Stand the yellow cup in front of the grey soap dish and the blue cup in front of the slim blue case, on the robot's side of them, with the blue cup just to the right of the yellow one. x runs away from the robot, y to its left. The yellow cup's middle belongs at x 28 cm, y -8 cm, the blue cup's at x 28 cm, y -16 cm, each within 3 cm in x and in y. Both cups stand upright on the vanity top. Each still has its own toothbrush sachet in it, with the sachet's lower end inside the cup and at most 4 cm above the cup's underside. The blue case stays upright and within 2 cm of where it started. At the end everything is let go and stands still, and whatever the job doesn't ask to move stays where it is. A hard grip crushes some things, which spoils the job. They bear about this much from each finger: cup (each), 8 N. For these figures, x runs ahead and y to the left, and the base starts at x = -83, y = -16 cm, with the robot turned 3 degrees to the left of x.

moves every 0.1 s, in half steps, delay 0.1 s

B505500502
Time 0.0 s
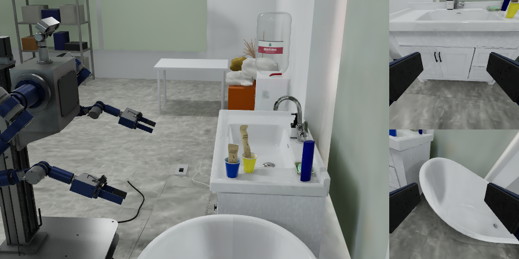C519 R436690598593535492503470405086e293675595 L443693800592539495494502400086e301676809 E500537

R502496506 B510500501
R502496506 B515500500
R502496504 B518500500
B519500500
B519500500
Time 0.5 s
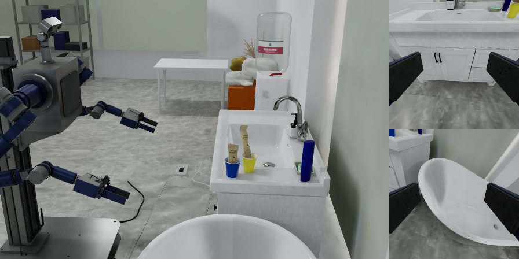C519 R440690598593535492503470405086e296675595 L447693800592539495494502400086e304676809 E500537

B519500501
B519500500
B519500500
B519500500
B519500500
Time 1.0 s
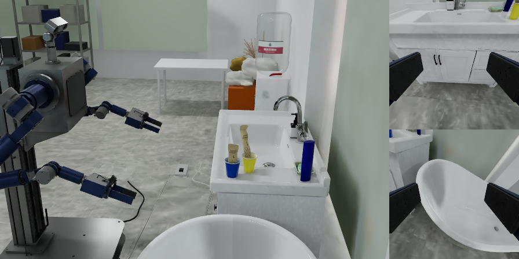C519 R446690598593535492503470405086e302675595 L453693800592539495494502400086e310676809 E500537

B518500500
B518500500
B518500500
B519500500
B519500500
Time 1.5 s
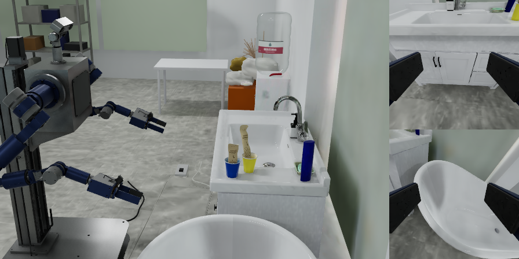C519 R452690597593535492503470405086e308675595 L459693799592539495494502400086e316676808 E500537

B519500500
B519500500
B519500500
B519500500
B519500500
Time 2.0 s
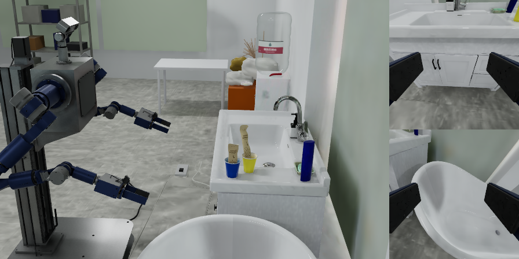C519 R458690597593535492503470405086e315675594 L465693799592539495494502400086e323676808 E500537

B519500500
B519500500
B519500500
B519500500
B519500500
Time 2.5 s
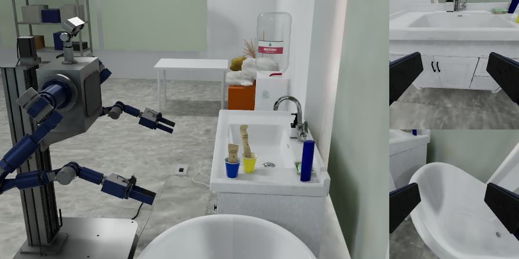C519 R464690597593535492503470405086e321675594 L471693799592539495494502400086e329676808 E500537

B518500500
B518500500
B518500500
B519500500
B519500500
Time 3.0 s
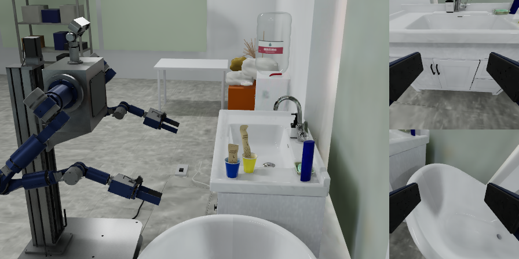C519 R470690597593535492503470405086e327675594 L477693798592539495494502400086e335676808 E500537

B519500500
B519500500
B519500500
B519500500
B519500500
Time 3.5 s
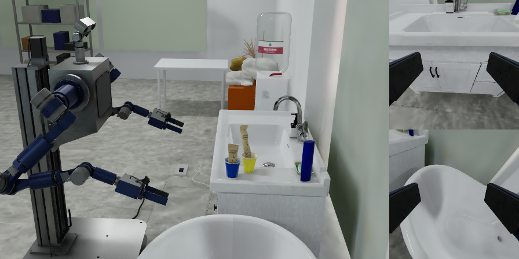C519 R477690596593535492503470405086e333675593 L484693798592539495494502400086e341676807 E500537

B519500500
B519500500
B519500500
B519500500
B518500500
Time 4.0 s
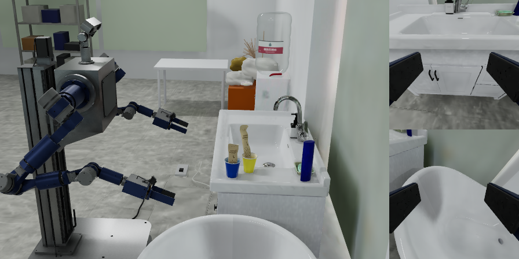C519 R483690596593535492503470405086e339675593 L490693798592539495494502400086e347676807 E500537

B518500500
B518500500
B519500500
B519500500
B519500500
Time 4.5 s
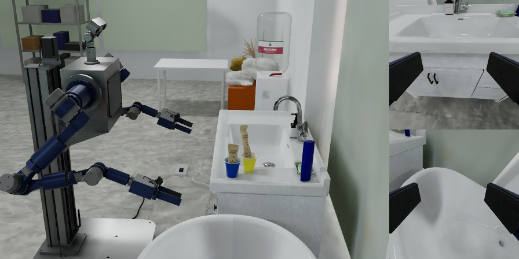C519 R489690596593535492503470405086e345675593 L496693798592539495494502400086e353676807 E500537

B519500500
B519500500
B519500500
B519500500
B519500500
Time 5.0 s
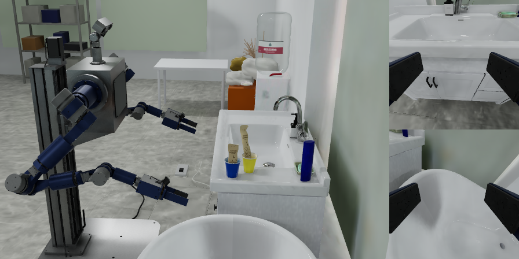C519 R495690595593535492503470405086e351675593 L502693797592539495494502400086e359676806 E500537

B519500500
B519500500
B519500500
B518500500
B518500500
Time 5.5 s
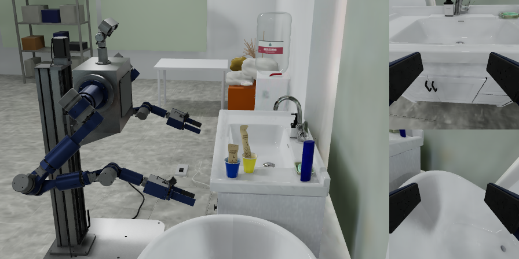C519 R501690595593535492503470405086e357675592 L508693797592539495494502400086e365676806 E500537

B518500500
B519500500
B519500500
B519500500
B519500500
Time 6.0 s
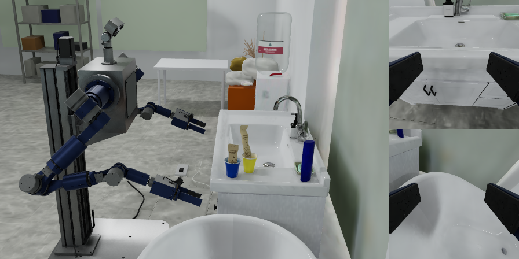C519 R507690595593535492503470405086e363675592 L514693797592539495494502400086e372676806 E500537

B519500500
B519500500
B519500500
B519500501
B519500500
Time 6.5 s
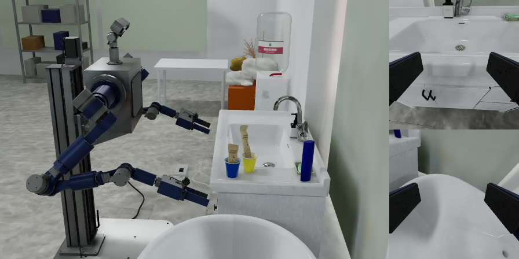C519 R513690594593535492503470405086e370675592 L520693796592539495494502400086e378676806 E500537

B519500500
B519500500
B519500500
B518500500
B518500500
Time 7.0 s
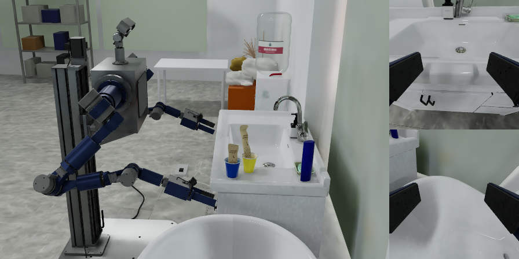C519 R519690594593535492503470405086e376675591 L526693796592539495494502400086e384676805 E500537

B518500500
B519500500
B519500500
B519500500
B519500500
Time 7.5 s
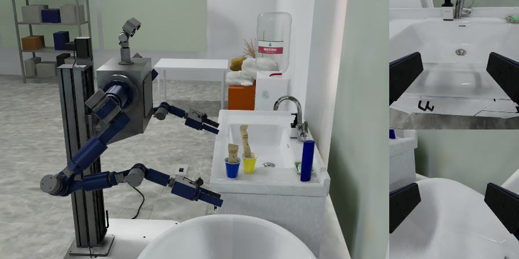C519 R525690594593535492503470405086e381675591 L532693796592539495494502400086e389676805 E500537

B514500500
B509500500
hold
hold
hold
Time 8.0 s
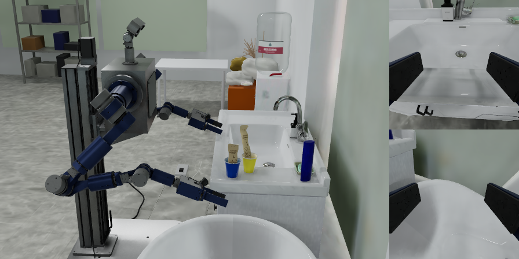C519 R529690594593535492503470405086e385675591 L536693796592539495494502400086e393676805 E500537

hold
R498502508502498500500
R497502518
R496504538504492500500
R495504556508488500500
R490506581512484499500
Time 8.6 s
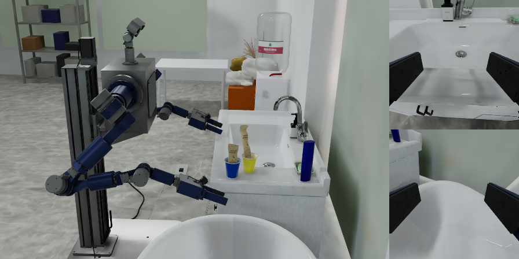C519 R528690601594535498508473404086e384674591 L536693796592539495494502400086e393676805 E500537

R487508599514480499500
R485510611514478499500
R485510617514478499500e501502512
R487510619516476499500e508504506
R487508619518476499500
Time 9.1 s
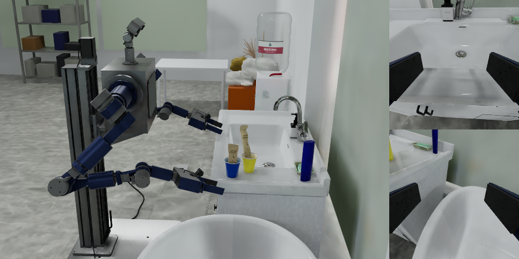C519 R524693631592533522528486405086e386674590 L536693796592539495494502400086e393676805 E500537

R489508617520472499500
R491508615522468499500
R495508608516476499500
R499508602510486498500
R506504596504494498500
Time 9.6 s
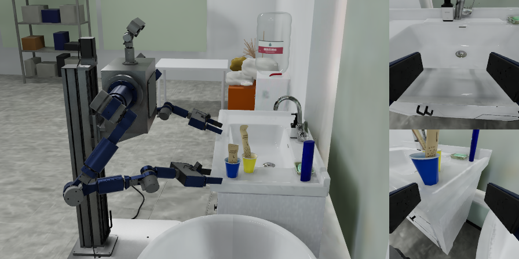C519 R522696661585527546548500412086e394677588 L536693796592539495494502400086e393676805 E500537

R512504588
R515500563
R514500543
R509500522
R502498506
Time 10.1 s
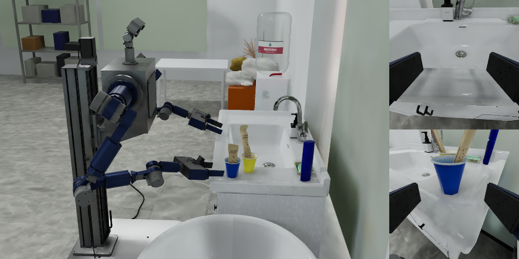C519 R525696676585526547548501412086e397682603 L536693796592539495494502400086e393676805 E500537

hold
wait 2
R512504507
R523508515
R537512522502498500500
R547514530
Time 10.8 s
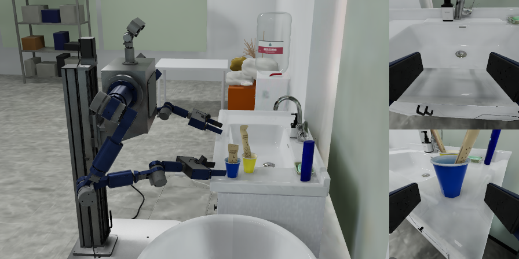C519 R530698678584527547549500413086e401683607 L536693796592539495494502400086e393676805 E500537

R549508530
R545504528
R543500524
R543498524
R535498520500500500491
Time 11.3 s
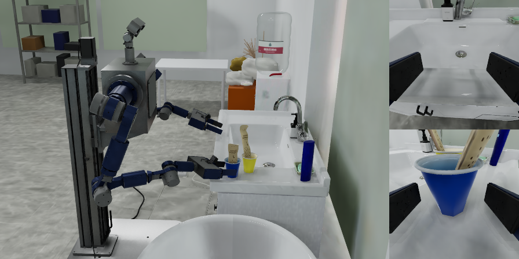C519 R542700685584526547549501413086e412686613 L536693796592539495494502400086e393676805 E500537

R527498515500500500491
R514498507500500500482
R504498502500500500484
R500500500500500500493
hold
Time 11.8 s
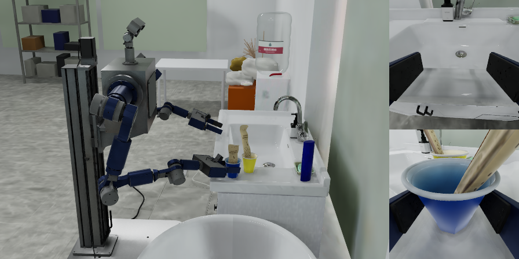C519 R545699687584526547549501413065e416687616 L536693796592539495494502400086e393676805 E500537

hold
hold
R500486500
R500470500
R500464502
R500468500
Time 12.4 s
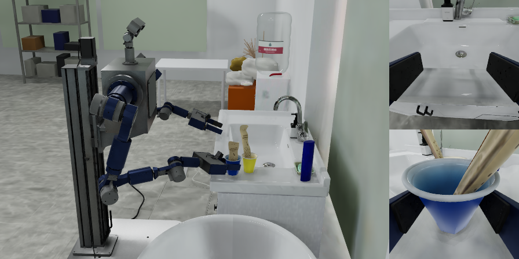C519 R545694688584526548549501413065e416687618 L536693796592539495494502400086e393676805 E500537

R500482500
R500496500
hold
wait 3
R512498489500498500500
R525498479500496500500
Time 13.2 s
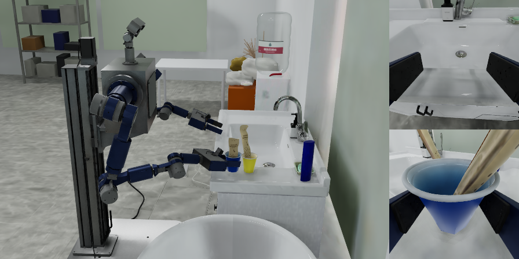C519 R546692687583526548550501413065e420687616 L536693796592539495494502400086e393676805 E500537

R548496464500492500500
R566496453500490500500
R582496450498488500500
R588498452498486500500
R596498461500490498500
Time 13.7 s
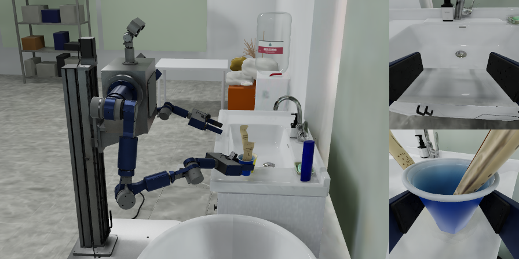C519 R563692677578527556558501419064e440685600 L536693796592539495494502400086e393676805 E500537

R601500471500494498500
R602500495
R603502509
R593502520
R585502522
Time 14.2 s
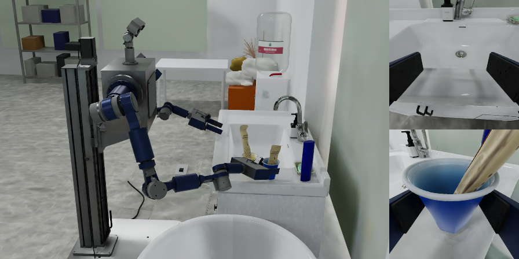C519 R589694675577527558560500420064e465676594 L536693796592539495494502400086e393676805 E500537

R563504521
R545504518
R529512511
R518520505
R508522504
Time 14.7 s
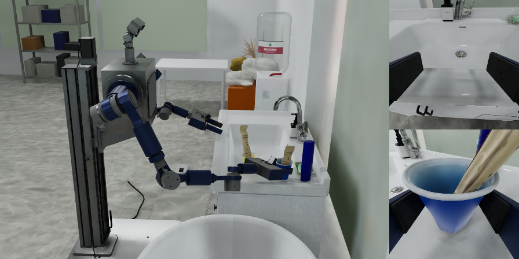C519 R600697678577527558560499420064e474672605 L536693796592539495494502400086e393676805 E500537

R504522504
R502512502
hold
hold
hold
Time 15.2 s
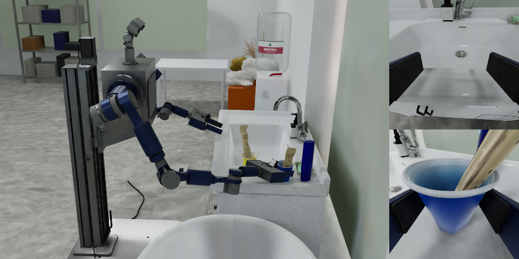C519 R601699679577526558560500420064e474672609 L536693796592539495494502400086e393676804 E500537

R498500500500500500521 L500500492
R500500500500500500521 L501500486
R500500500500500500508 L503500468500504498500
L502502452500506498500
R490500492 L501502430498508496500
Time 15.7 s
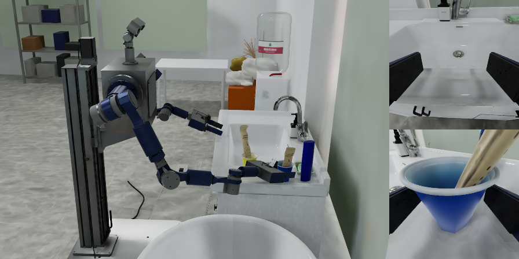C519 R601700679577526558560501420085e473673607 L536694789592538493492503400086e393677799 E500537

R481498487 L502502412498510496500
R465500470 L503504396498510496500
R448498460 L505504386498510494500
R434496447 L505502384498512494500e505498440
R425490441 L505502386498512494500e508498448
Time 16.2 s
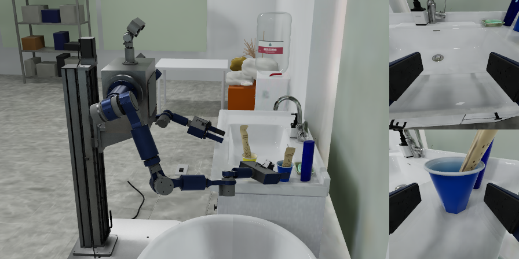C519 R590698672577526559561502420085e465675595 L537695762593534483482501402086e394677785 E500537

R421486437 L505502384498512494500
R421484437 L505502384496514494500
R434488447 L509502383496516494500
R446492458 L511502385498518492500
R463494474 L513502391498512494500
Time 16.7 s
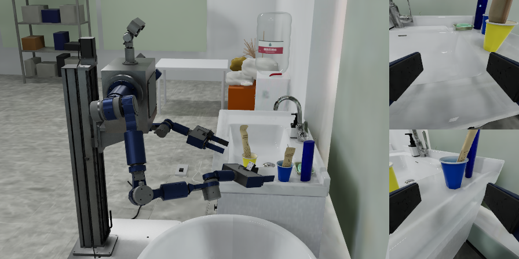C519 R572694658577526559561501421085e451676577 L538697731591528469468500405086e397675770 E500537

R477496481 L515502395498506496500
R490498490 L522500407
L526500419
Re500502502 L516500455e516478451
Re500502502 L506498490e506498494
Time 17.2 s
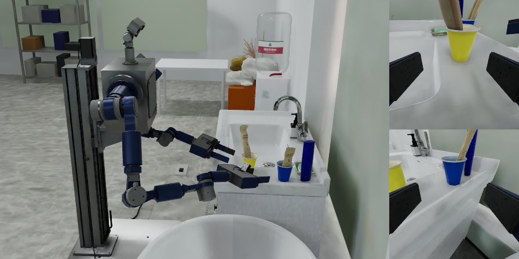C519 R569693655577526558560500420085e447675573 L543696708591525466465499406086e403671754 E500537

Re500500502 Le502508510
Re500500500 Le503508512
Re500500500 Le503508512
L507502486
Re500500502 L507502486e510502494
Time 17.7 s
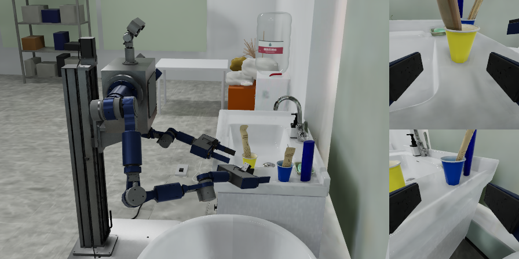C519 R569693655577526558560500420085e447675573 L544698708590527467465499406086e404672754 E500537

Re500500500 L504498496e508510510
Re500500500 Le505514518
L507498488
L507500486
L504498496
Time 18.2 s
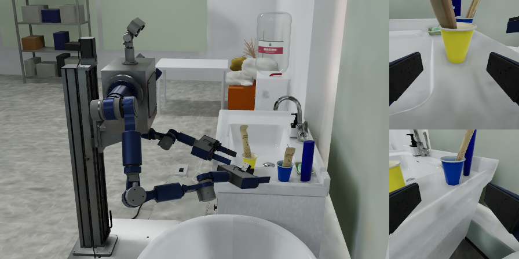C519 R569693654577526558560500420085e447675573 L545697705590526466465500406086e406672753 E500537

hold
hold
hold
L514502495
L526504491
L541504484
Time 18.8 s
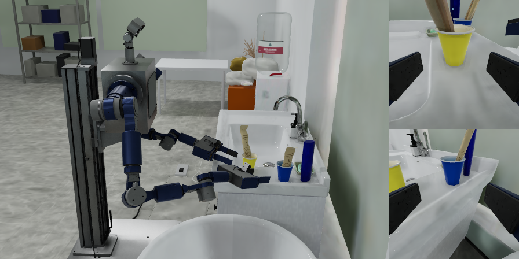C519 R569693654577526558560500420085e447675573 L548697704590526466465500406086e409672752 E500537

L553504482
L553500482
Re500500500 L530498491e532510503
L528498491
L538502488
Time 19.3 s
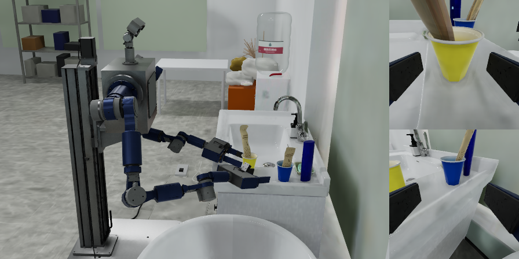C519 R569693654577526558560500420085e447675573 L558699700590526466465499406086e419674749 E500537

Re500500500 L528496491e528504499
L528496491
L530500491500500500491
Re500500500 L518496495500500500491e520502501
L516498495
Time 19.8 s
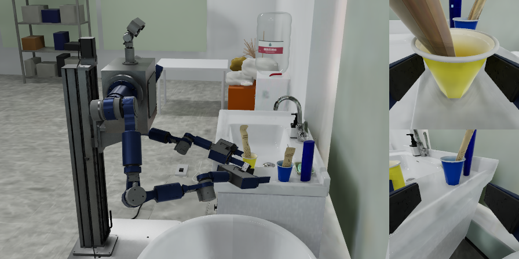C519 R569693654577526558560500420085e447675573 L565699698590526466465499406079e426674748 E500537

L512500497500500500484
L504498500500500500485
L500500502500500500494
hold
hold
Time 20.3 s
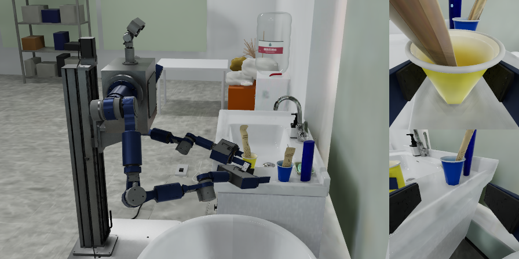C519 R569693654577526558560500420085e447675573 L566699697590526466465499406065e428675749 E500537

hold
L500484500
L500470500
L500466500
L500468500
L500482500
L500496500
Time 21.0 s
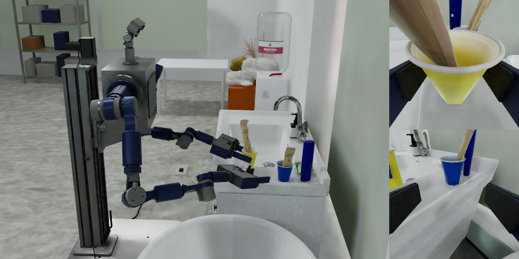C519 R569693654577526558560500420085e447675573 L566691697590526466465499406065e430677751 E500537

hold
hold
L518498501500502500500
L534498502500506500500
L558496503500512498500
L576496503500514498500
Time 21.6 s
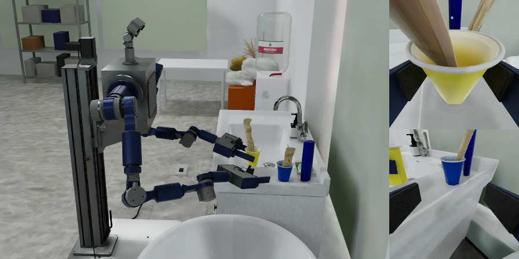C519 R569693654577526558560500420085e447675573 L573691697589526461460499408065e440679757 E500537

L592496506502516498500
L600498506502518498500
L596500508500516498500
L588502506500514498500
L564508505500512500500
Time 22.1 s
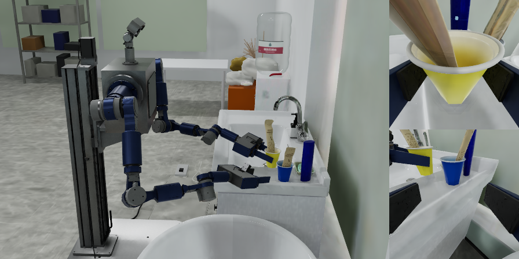C519 R569693654577526558560500420085e447675573 L596693698582526449447499415065e467679772 E500537

L546508504500510500500
L530514503
L520516503
L508520500
L504522500
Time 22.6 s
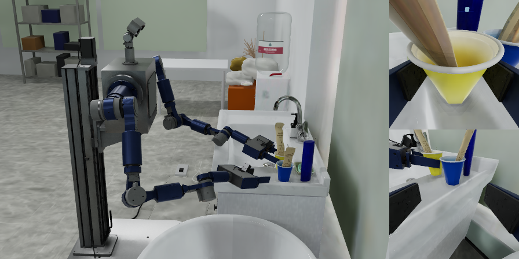C519 R569693654577526558560500420085e447675573 L603698699580526445444499417065e478675777 E500537

L502514500
hold
hold
hold
L500500502500500500521
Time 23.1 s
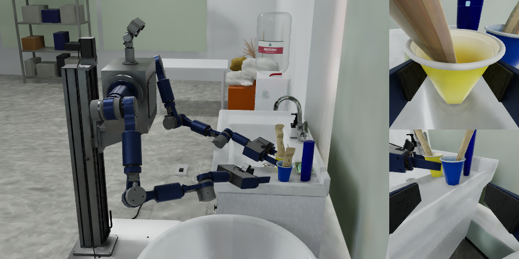C519 R569693654577526558560500420085e447675573 L603699698580525445443499418065e478674775 E500537

L500500502500500500521
L500500500500500500507
hold
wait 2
L490500506
L481498513
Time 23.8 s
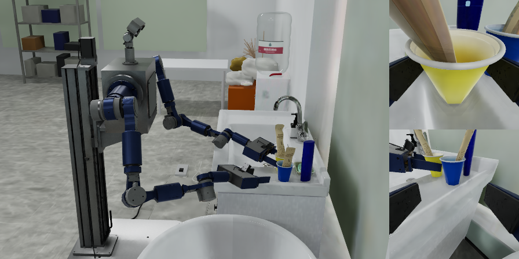C519 R569693654577526558560500420085e447675573 L603698699580525445444499417085e476676778 E500537

L461500528
L448498536
L434496547
L424488551
L430486547
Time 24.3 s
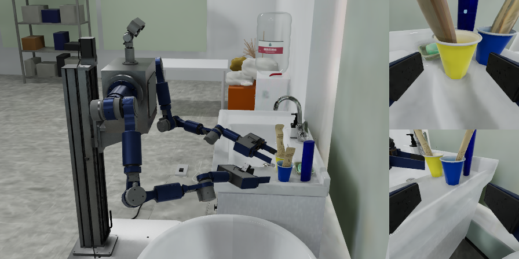C519 R569693654577526558560500420085e447675573 L589695709580525445444500417085e468682789 E500537

L440484541
L457488530
L471494519
L486498509
L496500502
